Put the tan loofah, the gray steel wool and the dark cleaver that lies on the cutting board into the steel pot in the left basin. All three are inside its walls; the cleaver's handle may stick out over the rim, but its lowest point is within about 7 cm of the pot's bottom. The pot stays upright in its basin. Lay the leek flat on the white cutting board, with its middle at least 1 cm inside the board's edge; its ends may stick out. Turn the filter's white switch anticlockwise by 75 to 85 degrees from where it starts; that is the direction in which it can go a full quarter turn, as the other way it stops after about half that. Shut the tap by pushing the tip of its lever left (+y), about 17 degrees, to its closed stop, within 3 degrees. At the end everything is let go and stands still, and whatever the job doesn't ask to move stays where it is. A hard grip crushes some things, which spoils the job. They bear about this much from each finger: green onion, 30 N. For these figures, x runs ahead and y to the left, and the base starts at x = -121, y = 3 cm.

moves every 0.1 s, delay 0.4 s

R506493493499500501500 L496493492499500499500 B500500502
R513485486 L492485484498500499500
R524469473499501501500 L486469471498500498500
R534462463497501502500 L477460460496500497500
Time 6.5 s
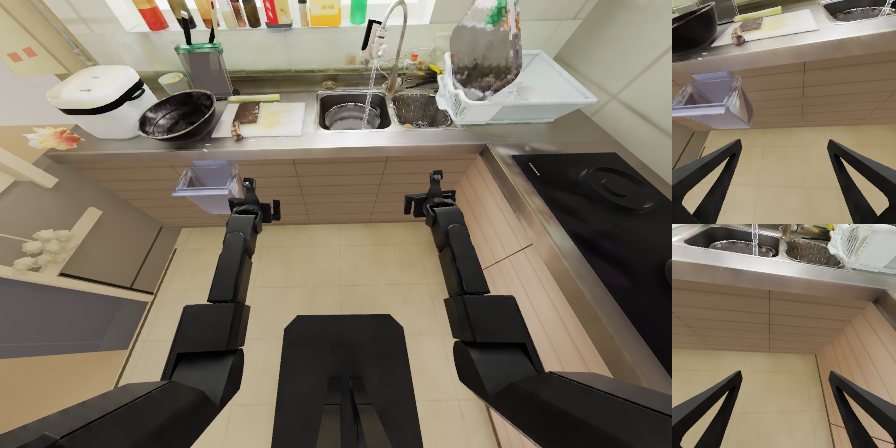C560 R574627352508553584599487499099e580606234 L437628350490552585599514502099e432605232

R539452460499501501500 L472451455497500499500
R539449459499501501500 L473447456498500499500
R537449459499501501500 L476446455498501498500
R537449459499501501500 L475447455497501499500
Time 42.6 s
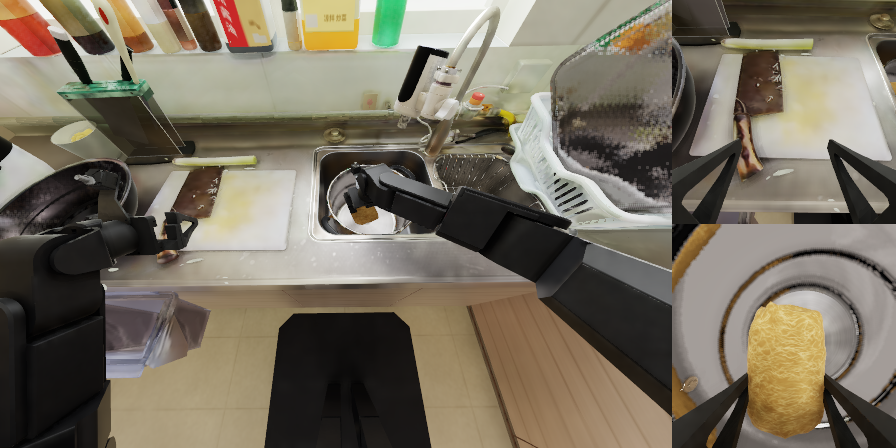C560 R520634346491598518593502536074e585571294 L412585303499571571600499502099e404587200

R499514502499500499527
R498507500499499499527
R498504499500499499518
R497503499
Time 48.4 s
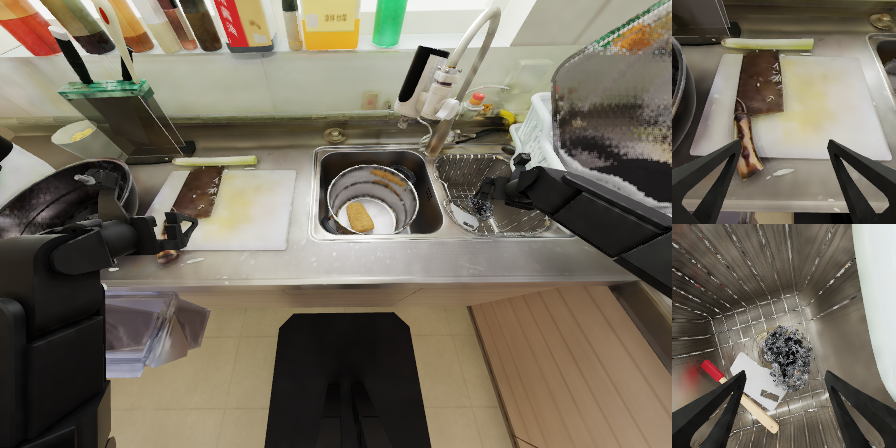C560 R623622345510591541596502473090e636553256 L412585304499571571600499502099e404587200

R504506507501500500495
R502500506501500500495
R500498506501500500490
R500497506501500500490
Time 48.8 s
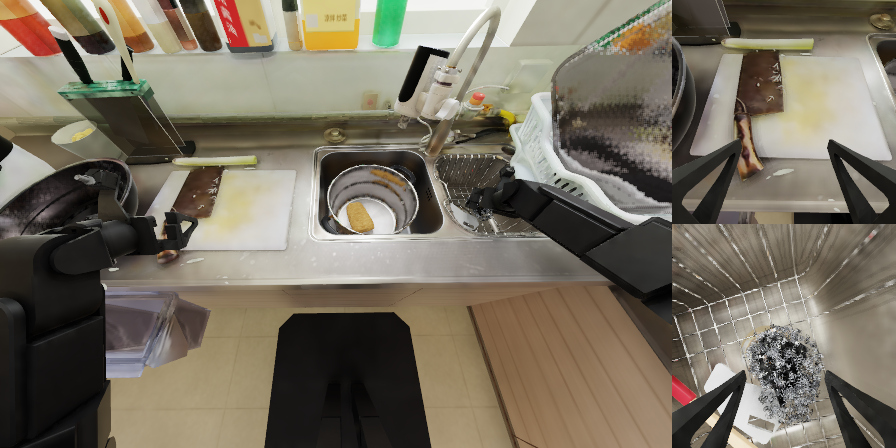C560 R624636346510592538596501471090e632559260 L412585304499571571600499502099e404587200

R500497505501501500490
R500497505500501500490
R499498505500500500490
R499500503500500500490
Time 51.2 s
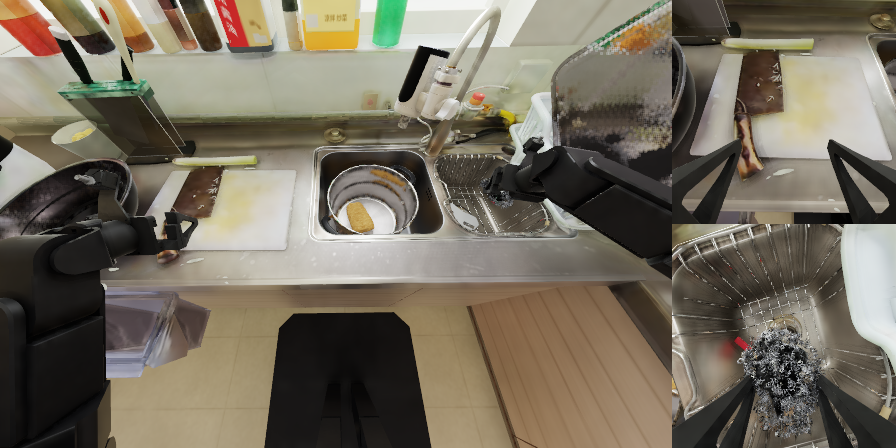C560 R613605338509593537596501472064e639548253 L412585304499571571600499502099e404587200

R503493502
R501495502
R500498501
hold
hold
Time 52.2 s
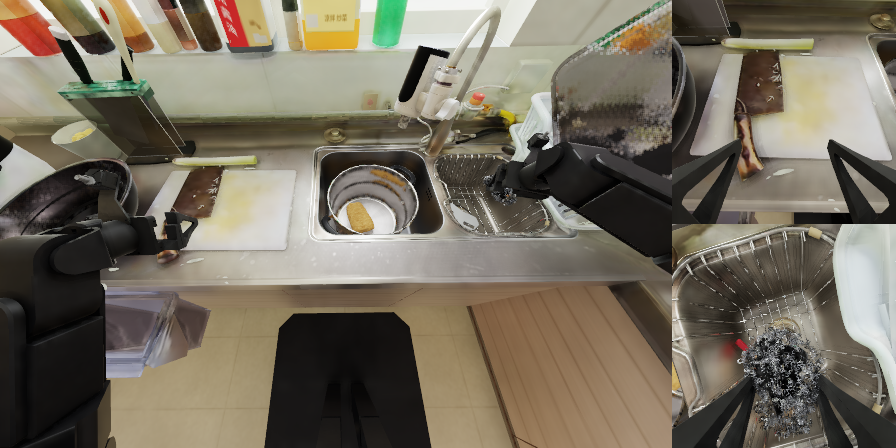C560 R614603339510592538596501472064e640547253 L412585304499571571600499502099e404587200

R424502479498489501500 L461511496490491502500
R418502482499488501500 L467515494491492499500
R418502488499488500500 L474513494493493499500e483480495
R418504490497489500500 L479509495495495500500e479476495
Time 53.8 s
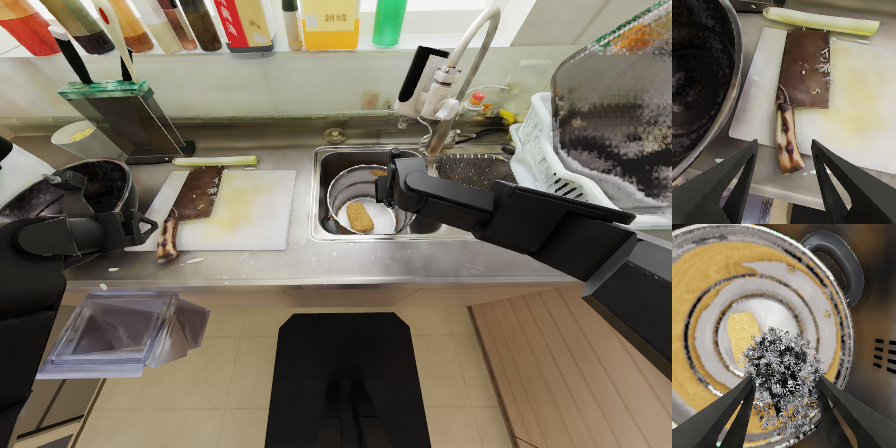C560 R541620345507595532600492501063e599565293 L392589302488580559598499521061e387570199

R502545495495503500500 L501499501e492489500
R501535494495502500500 L501499501e492488500
R500522494497501500515
R498515491497501500515
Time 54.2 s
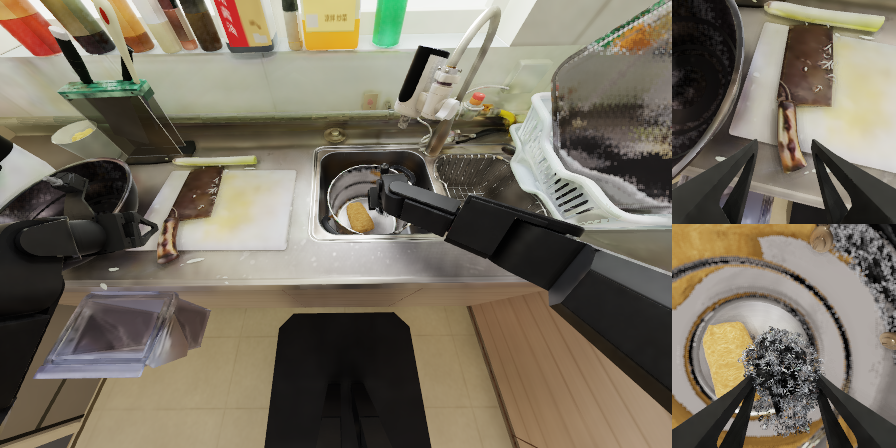C560 R541640351508595531600491500063e590572291 L392589301487581557598500521061e385566199

R496512490497501501510
R495512490497501501500
R495512490497501501500
R495512490497500501500
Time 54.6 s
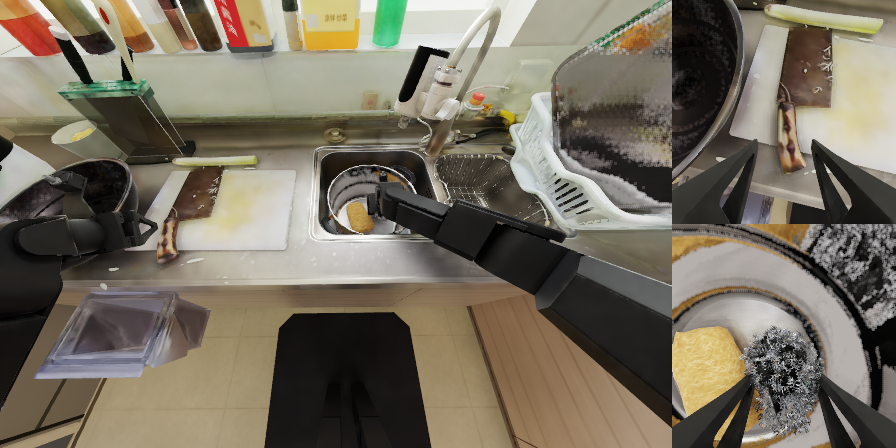C560 R542648353510595529600490499071e587575290 L392589302487581558598500521061e383564199

R497510492
R500505497
R499503498
R498502499
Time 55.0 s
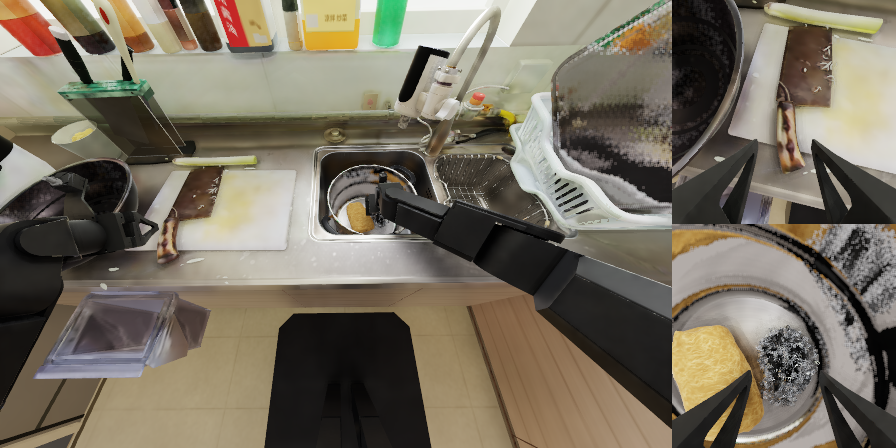C560 R541649352509596528600491499076e586576290 L392589302488581557598499522061e383564199

R499502499
hold
hold
hold
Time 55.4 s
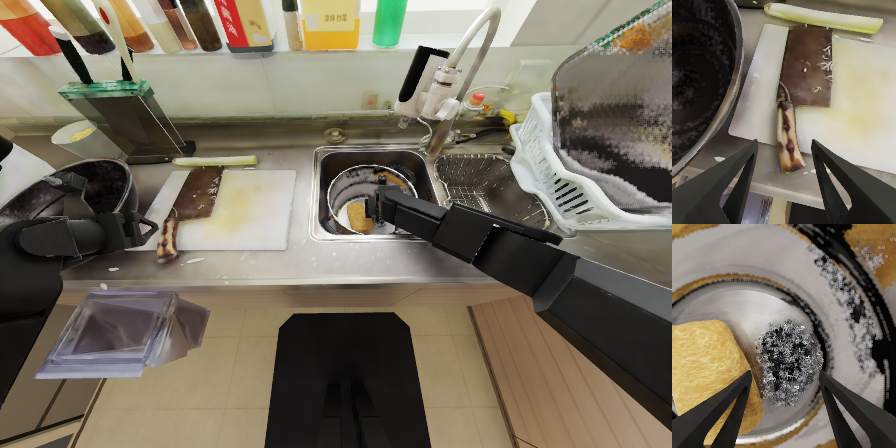C560 R541650351509596527600491498076e586577290 L392589302488581557598500522061e383564199

R500491498 L500507504
R501482496 L500513508
R500459495 L498521514
R505443494503498499500 L493525520501497500500
R507430492507498502500 L493525519501497500500
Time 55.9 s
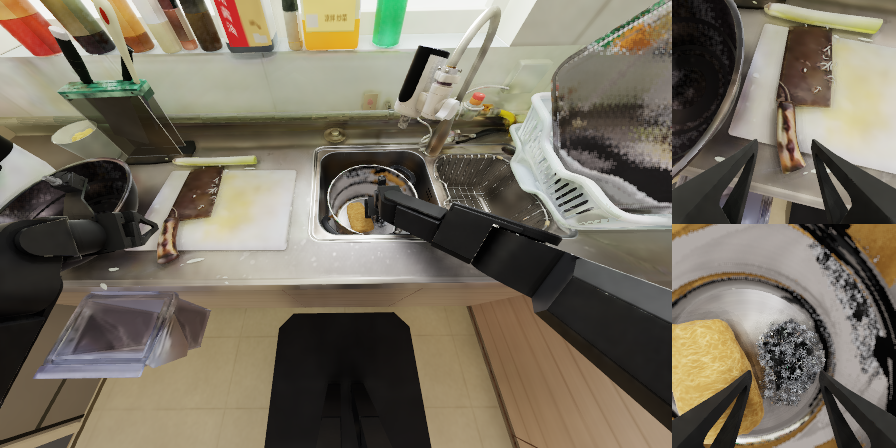C560 R541651350509596526600491498076e586576290 L392589302488581558598500521061e383564199

R506426487509498506500 L494524516
R509434472509498510500 L494521515
R513438466510499512500 L492519516
R517438466511500514495 L494516513
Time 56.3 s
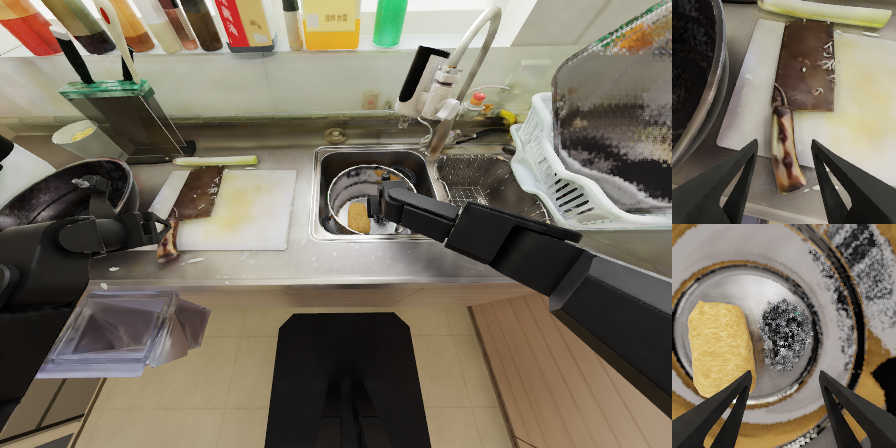C560 R542639344509597522600492496076e593573289 L393596307488580558598500520061e383566203

R519442465510500514495 L494514510
R520445474513502520490 L495508507500498500460
R519447483516504526490 L496504505500498500460
R525451487516507528491 L497502505501498500460
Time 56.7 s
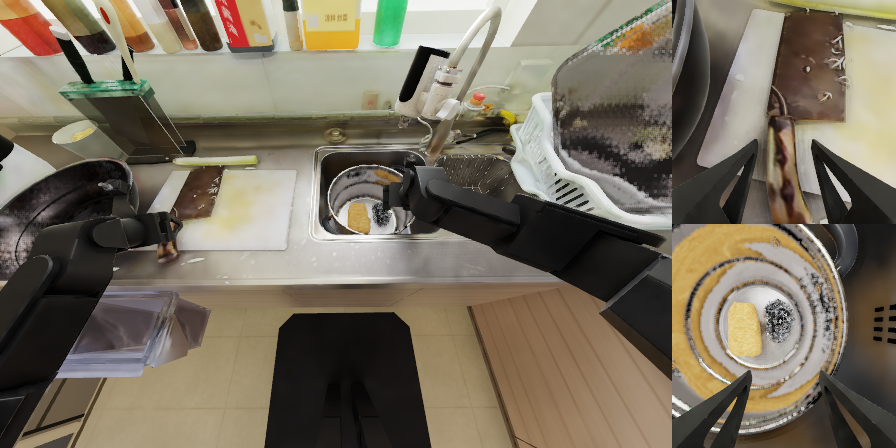C560 R546617336500595530600502494076e607566285 L392603311488580558598500520061e384569207

R528450492517507527500 L498501505501499499465
R531446499518508526500 L498502504500499499465
R532448499517509525500 L497501504500498500465
R526452505517509524500 L498501503
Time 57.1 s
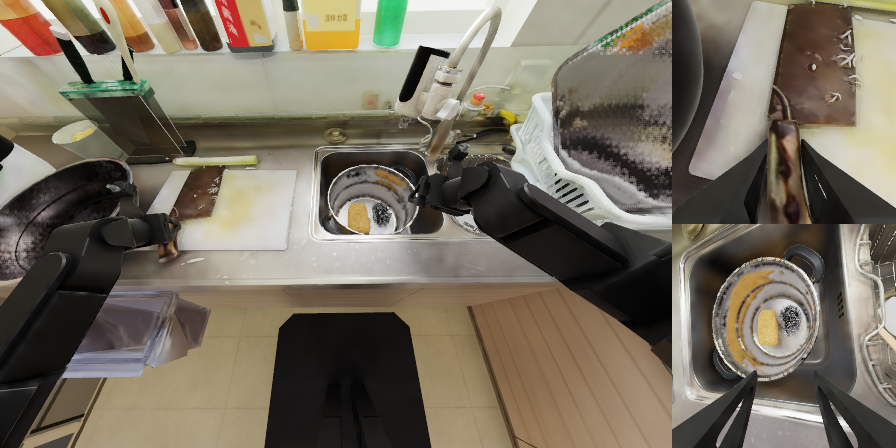C560 R554596325471584546593537493063e624568261 L391606312487581557598501521036e385570208

R517455508516508525500e466539471 L499501502
R508455521514506523500e463537503 L499495501502500500490
R504454533512507521500 L499488500503500500490
R497457538511505517500 L500479499505500501490
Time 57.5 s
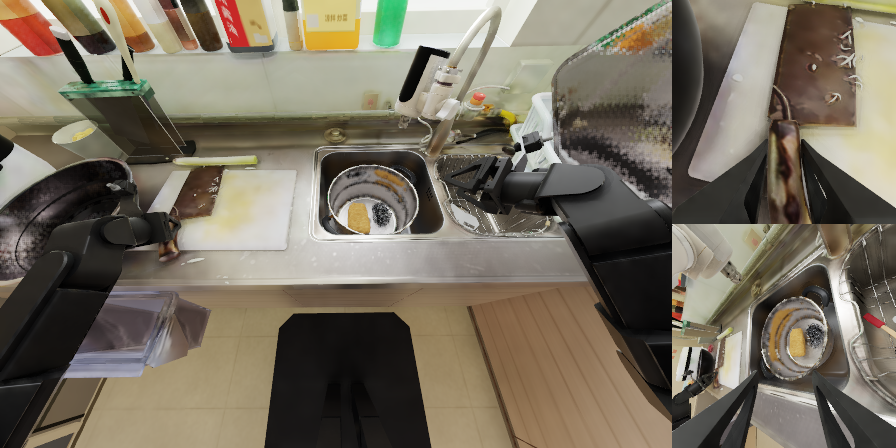C560 R565577324449556565571570496061e626577235 L391606313487581557598500522036e385571209

R495459536511504514500 L500470499507500502490
R494475525507502510500 L508461496506501502490
R496482519505502507500 L514457493504502501490
R497489510503501503500 L517456493504503502490
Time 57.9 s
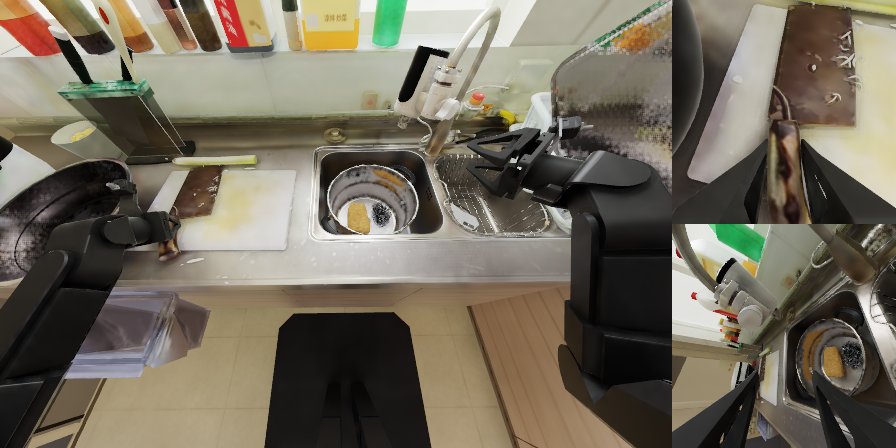C560 R566561331441527576546589505061e613589233 L391605313486580558597500523036e385571209

R498492505 L515456493504502502490
R499493503 L513466494504502502490
R500493503 L510472496504503502490
R500493503 L505482497503502502490
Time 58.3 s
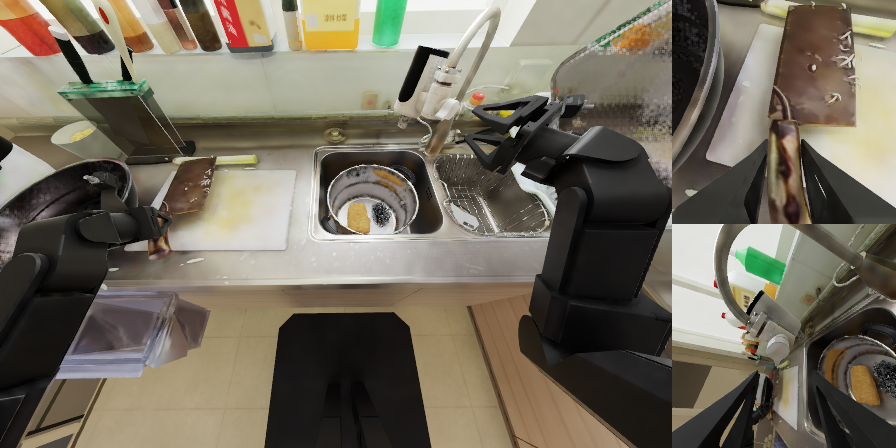C560 R565554340442514580535593510061e606593242 L392598311486579559597499524036e385570207

R500493503 L502487499503501502490
R500495502 L502490499
L502491499e495493500
L503491499502502502490
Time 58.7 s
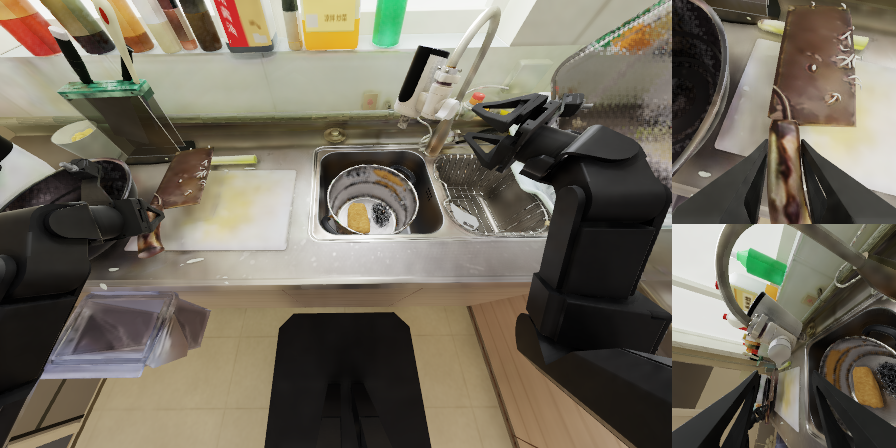C560 R564553341442512580534594510061e605593243 L397587309487578561597498523036e384568207

L503491499501502502490
L503493500
L501496500
L499498500
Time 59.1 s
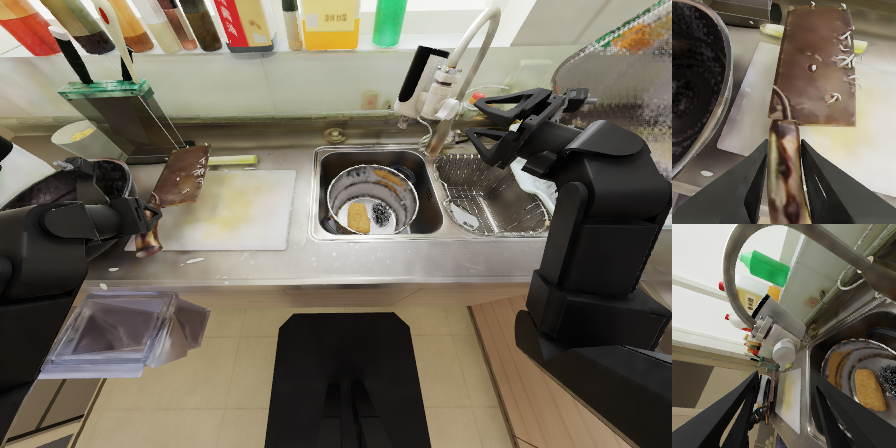C560 R564552341442511580534593511061e605593245 L396586309486577562597498524036e383568207

hold
hold
hold
hold
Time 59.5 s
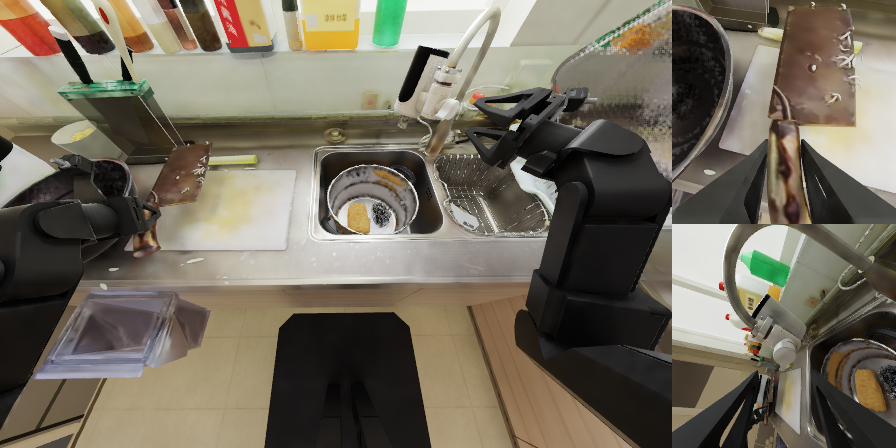C560 R564551341442511580534593512061e605593245 L397585309486577562597499522036e382566207

R493502506500500500495 L512502502499502501490
R487503513500499500495 L525504505499504501490
R484503518500499500495 L548506511499509500490
R484504520 L562505515499512499490
R486505517 L571506517499513498490e506516550
R489505514 L574508516498513498490e511518554
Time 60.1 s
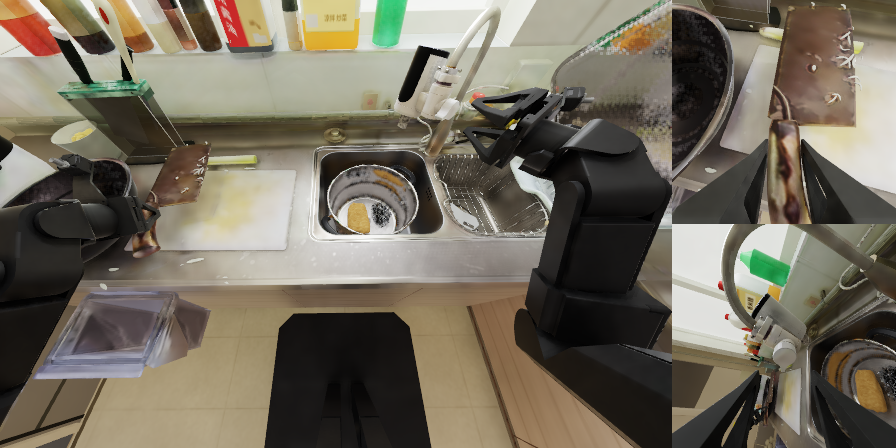C560 R563552342441511580534593512057e605593246 L399585308486578561597500522036e382566209

R495503508 L574508515498514500490
R498502503 L574507517499513498490
R500501500500500501495 L576509515498513497490
R500501500500501501495 L572509517498512498490e533518556
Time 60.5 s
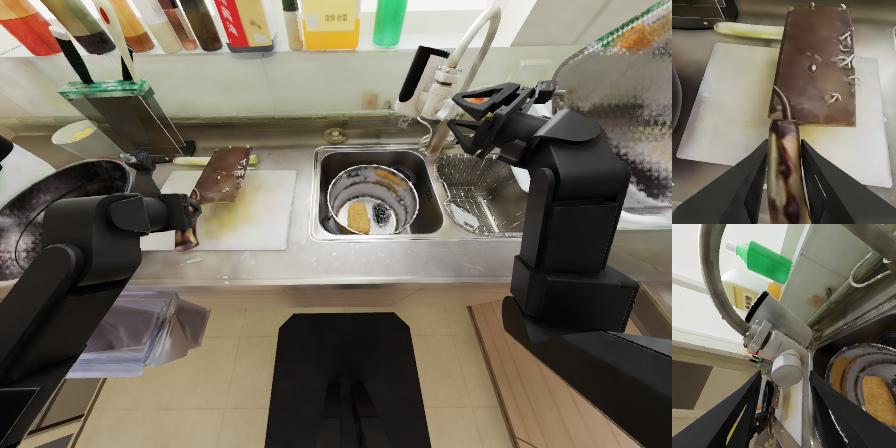C560 R558552349441511580534593512054e602593252 L417587313492579561599501512036e383570221

R500501500500501501490 L570511518497512499490e534512557
R500501500500500500490 L569511518497513501490
R501501500500500500490 L569512518497512500490
R502501500500501500490 L571514517496512500490
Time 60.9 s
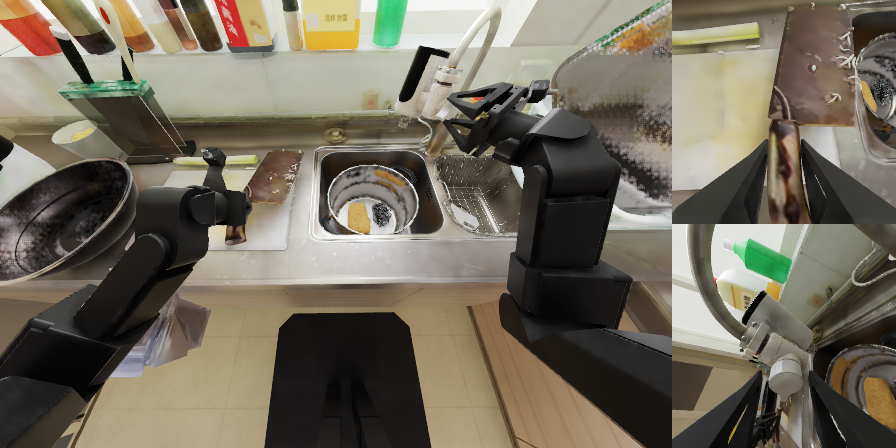C560 R556553351441511580534593512051e601593254 L448591318504582558600501492036e394581242

R501501500500501500490 L562516517492510502490e531481564
R500501499500500500490 L555516517489509505490
R500501499504499495495 L548516520489510510490
R500501499507499490495 L548521519485509509490
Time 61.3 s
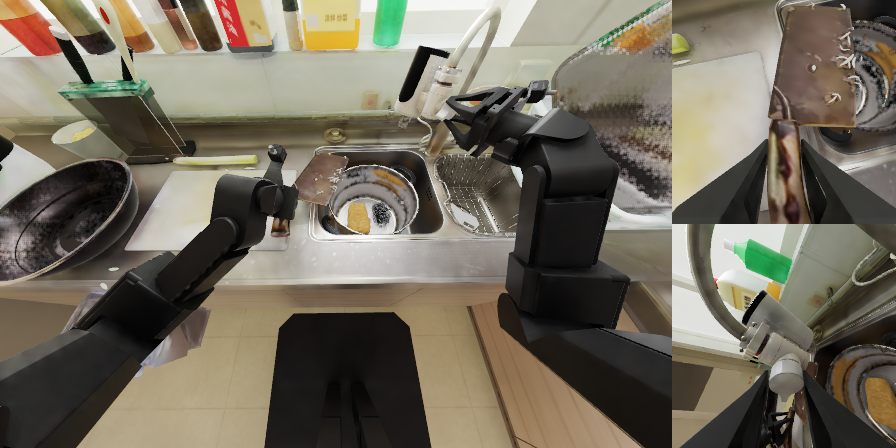C560 R556553351441511580533594512037e601593254 L474595323513584553597500475036e408584261

R500500499512497483495 L540524516485508510490e540471548
R500501499515497478505 L529522517487506509490e535476536
R501501499516497476500 L517523519489502509490
R501501499516497476500 L513526518489499509490
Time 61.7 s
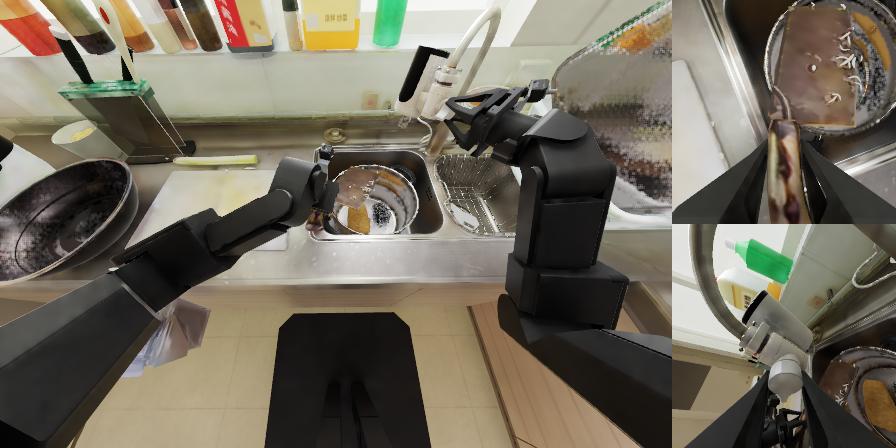C560 R556553351441511580537592515035e602592253 L494602328516593534593498463036e419575284

R502501499516496476500 L509525513490499507490
R502501499516497476500 L504519512493500507490e519482518
R502501499517497476500e518485498 L502513511497499504490e512479517
R502501499516497476500e517485499 L501507515502500504490
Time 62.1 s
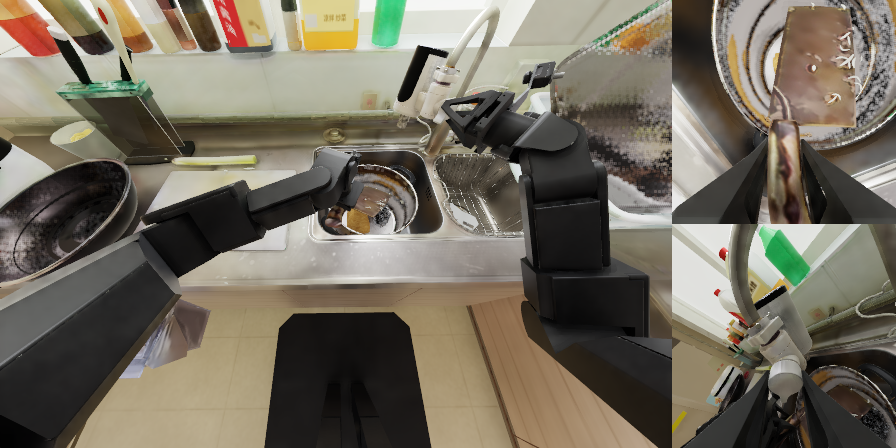C560 R555553351441511580561571535035e610588252 L505611331508599514590499456036e430567296

R502500500516497476500 L504507510
R502499500516496476500 L505509506
R501499500514496479500 L505506503500501502517e509485511
R501498501512497482500 L505504500499501502517e508481513
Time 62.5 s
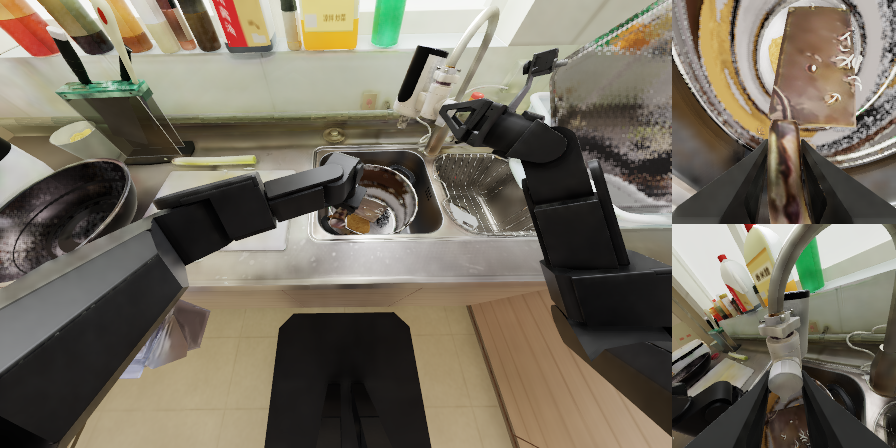C560 R556554351441511580578535552035e617582251 L506619334503600505590499456036e436564301

R500498501509498487500 L501497506502502504516
R500498501507499490500 L502497506
R501498500504499495500 L502502501
R501498500 L502502500e504492505
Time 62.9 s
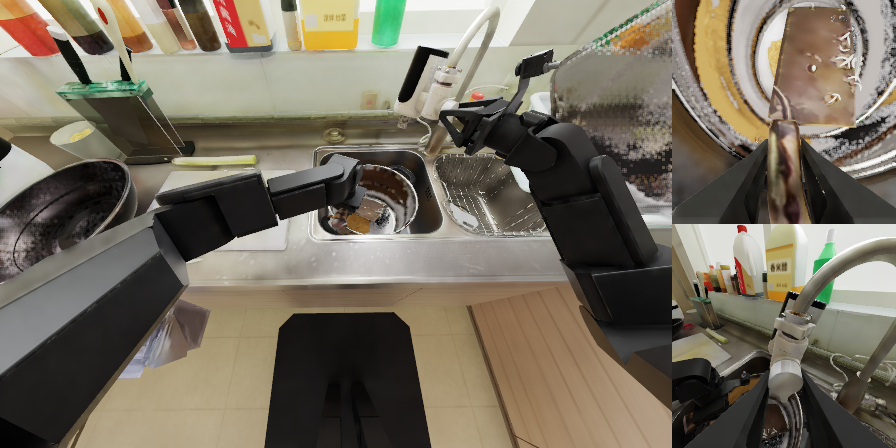C560 R556554350441511580581497559035e623576251 L507623335504600503590498457042e437562302

R501498500 L502502500e504492505
R501498500 L499499504
R501498500 L499500503
R501498500
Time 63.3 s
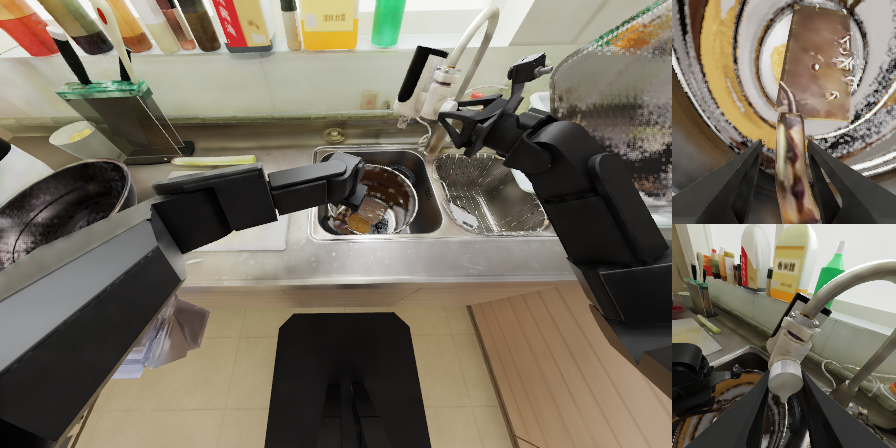C560 R556554351442511580579483559035e625574251 L507621336503600504590499457051e438559304

R501498500
R501498501
R500498501
R500498501
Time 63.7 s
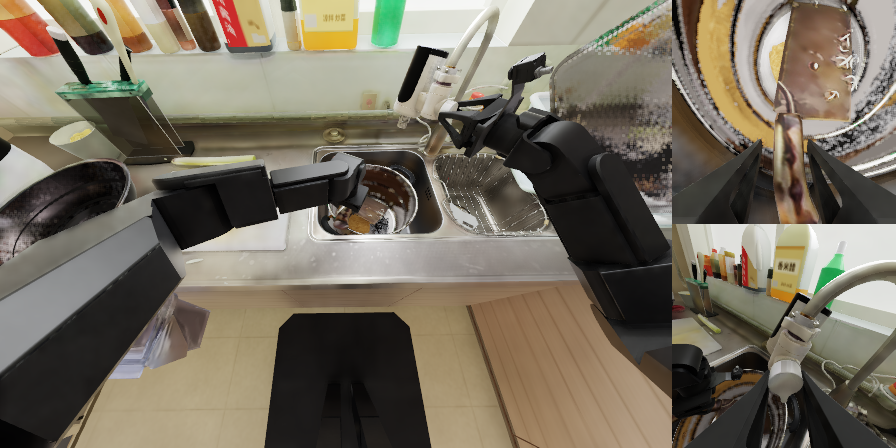C560 R556554351441512580578483560035e625573251 L507622336502600505590501456052e439557305

R500498501
R501498501
R501498501
R500498501500500500525 L500492500
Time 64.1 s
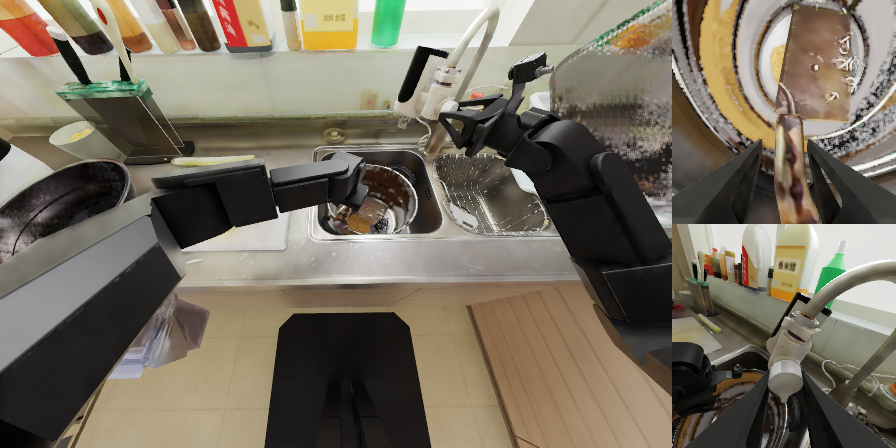C560 R556554351441512580578483560035e626573251 L507621336502600505590501456052e439557305

R500499500500500500525 L500484500
R501501500500501499518 L498470500
R500506498 L496462498e489466511
R505505490 L487459500502502498500e480459511
R511502483 L474458508504502501500
R519502472 L457471509501509502486
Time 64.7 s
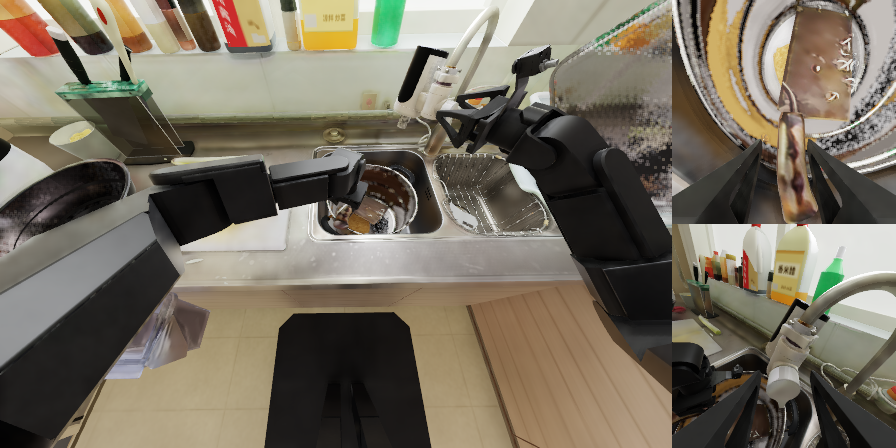C560 R556552351441511580578483560057e626572252 L507618337500600504590501457052e438554306

R522501466 L448481513501517504486
R523506462 L435488519501517506492e454460490
R523510462 L433492521501516507500e460459489
R517509470 L431493526503516508500
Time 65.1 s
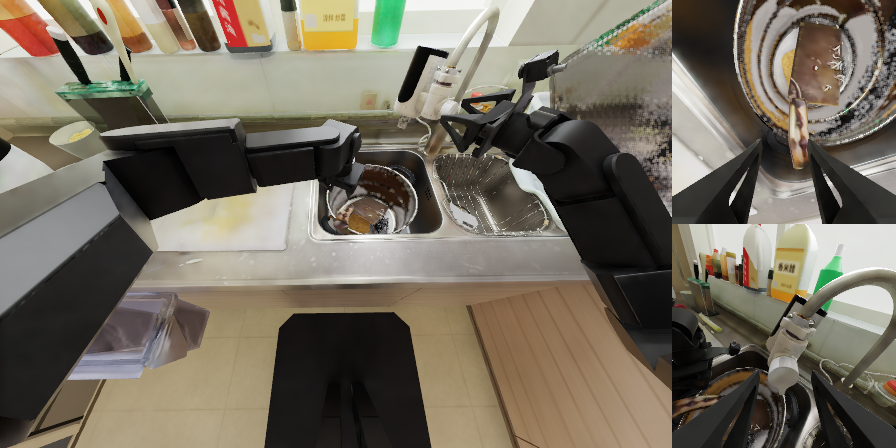C560 R558553349441512580578483560059e627571249 L503604338501600505590501457052e433542309

R512507478 L430496526502514507500
R505501489 L428498525501514508500
R501502494 L429496526502514507500
R498501497 L430494527502513507500e482478488
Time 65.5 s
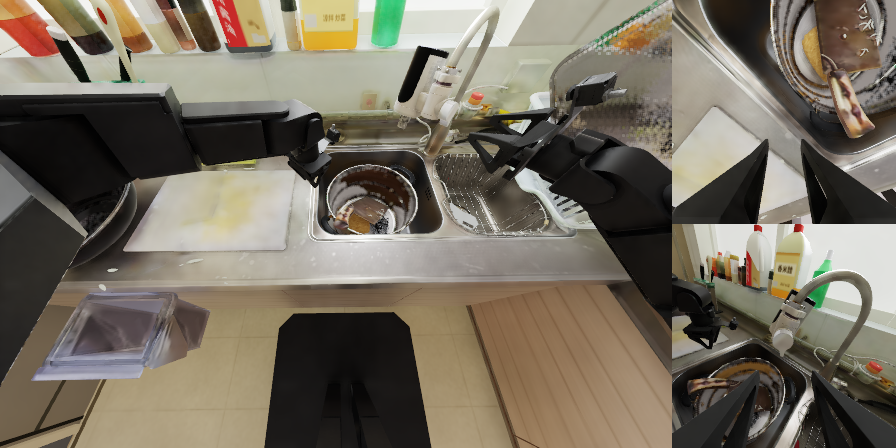C560 R569554335442511581579482559059e635564232 L479598344496600506571507430037e416526305

R498501497 L429494526502513507500e485480489
R498500497 L427494527502514508500
R498501497 L428495525501513507500
R499501498 L428496525501512507500
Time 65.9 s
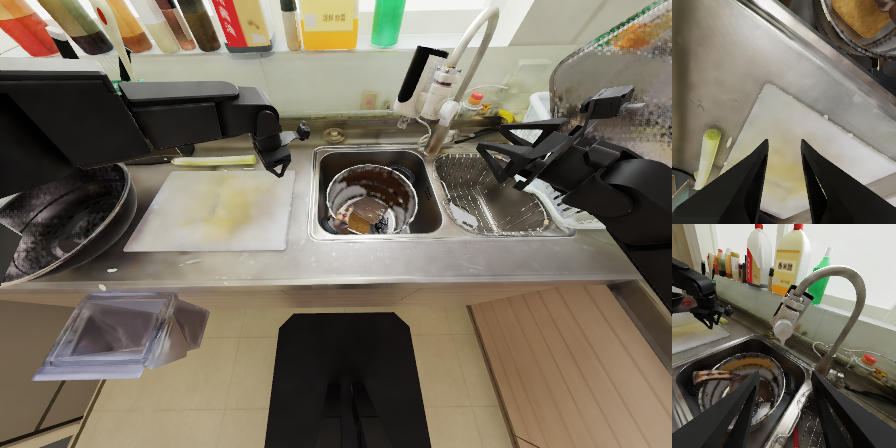C560 R571555332442512581579482559059e637562226 L455596353490599509549513414037e405519300

R500502499 L429494524502511507500
L437494521502509506500
L447495517501508505500
L460496512500506504500e502501502
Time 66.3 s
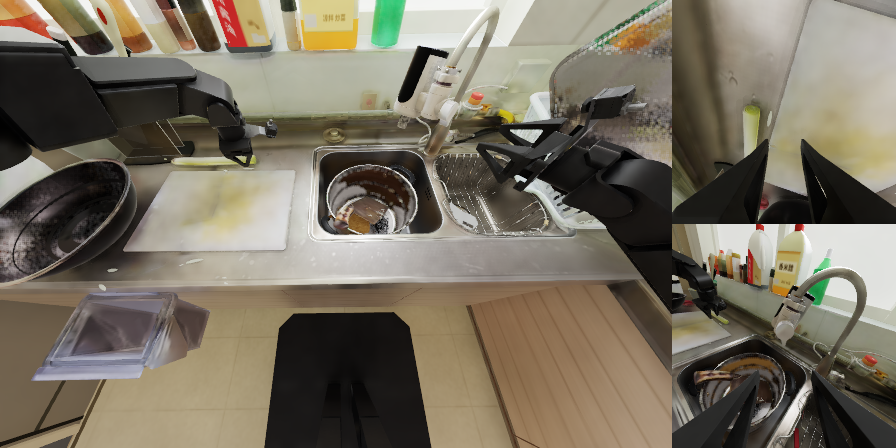C560 R571555331442512581579482559059e637562226 L430594362485598515523518404037e402512297

L473497509500504502500e503502502
L492500507
L498503501
L501504498
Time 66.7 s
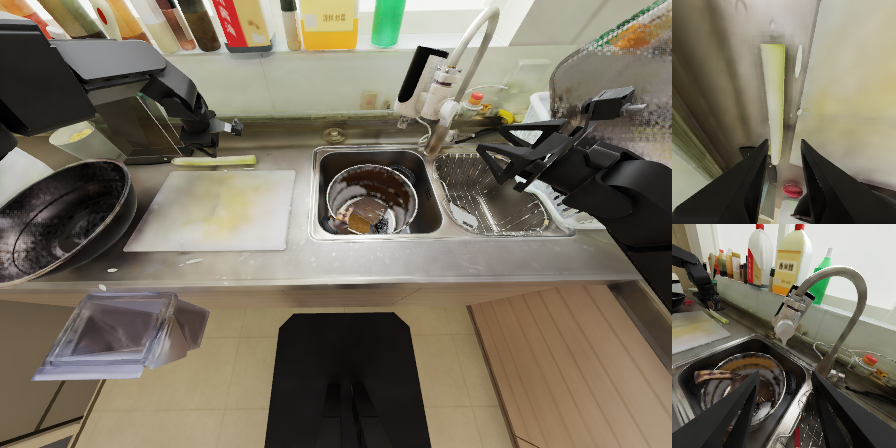C560 R571555331442512581579482559059e637562226 L406592369480596520504521402037e402510297

L501504498
L501504498
L500503498
L500503499
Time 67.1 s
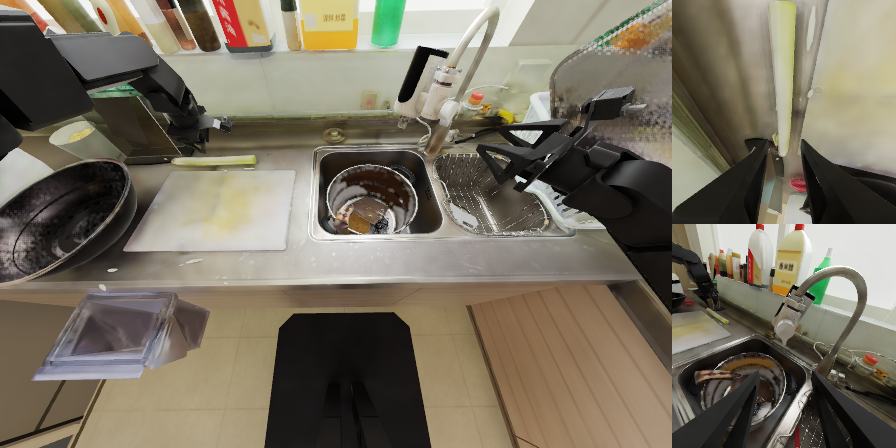C560 R571555331442512581579482559059e637562226 L402591372479596521502522402037e403509298

L500503498
L500503499
L500503499
L500503499
L500502499
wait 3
L500508502501500501500
L499515504501500502500
L499524505501500503500
L499525507502499504500
L496522504501499503500
